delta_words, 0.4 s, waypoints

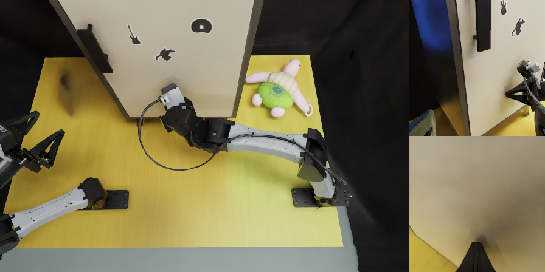R -122 744 410, -52 36 78, 83 -1 56, 0. L -355 547 243, 56 6 83, 83 1 -56, 77. Camera 1014, -1 93 37, 100 1 0

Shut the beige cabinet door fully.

R right 24 up 11 near 22 cw 1 tipright 1 open 46 L right 0 open 1
